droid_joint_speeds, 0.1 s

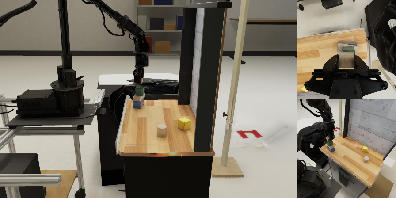R joints 28 2 34 0 55 39, 230 119 111, -1 -1 -100, 20 98 -1, 29. Camera 198 -774 359, 7 94 -35, 100 -8 0

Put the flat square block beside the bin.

[-0.01, -0.01, 0.01, 0.00, 0.01, -0.01, 0.66]
